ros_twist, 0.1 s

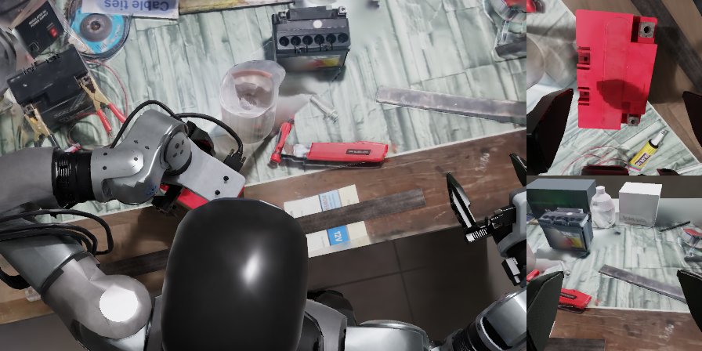R 240 -271 194, 87 40 -27, 40 -91 -6, 82. L 197 105 125, -9 -13 -99, -91 40 4, 82. Camera 25 -14 1002, 22 2 -98, 11 -99 0

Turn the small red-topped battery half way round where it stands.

right_twist: {linear: {x: 0.000, y: 0.000, z: 0.000}, angular: {x: 0.00, y: 0.00, z: 0.00}}
right_gripper: {position: 0.082}
left_twist: {linear: {x: 0.000, y: -0.007, z: -0.002}, angular: {x: -0.01, y: -0.01, z: -0.10}}
left_gripper: {position: 0.082}
